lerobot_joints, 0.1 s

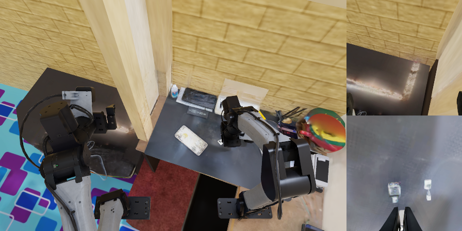R joints 9 96 54 -49 0 98, 264 -187 13, -1 0 -100, -100 -2 1, 7. L joints 18 52 65 -48 15 9, 274 271 299, 83 -1 -55, 0 -100 1, 98. Camera -12 33 868, 42 1 -91, 0 -100 -1
{"right_j1.pos": 9.4, "right_j2.pos": 96.3, "right_j3.pos": 54.4, "right_j4.pos": -48.9, "right_j5.pos": -0.1, "right_j6.pos": 98.1, "right_grip.pos": 7, "left_j1.pos": 17.7, "left_j2.pos": 51.7, "left_j3.pos": 64.8, "left_j4.pos": -48.2, "left_j5.pos": 15.0, "left_j6.pos": 9.2, "left_grip.pos": 100}

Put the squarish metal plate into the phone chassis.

{"right_j1.pos": 10.9, "right_j2.pos": 89.6, "right_j3.pos": 56.4, "right_j4.pos": -51.5, "right_j5.pos": 0.1, "right_j6.pos": 96.0, "right_grip.pos": 2, "left_j1.pos": 17.7, "left_j2.pos": 51.7, "left_j3.pos": 64.8, "left_j4.pos": -48.2, "left_j5.pos": 15.0, "left_j6.pos": 9.2, "left_grip.pos": 100}
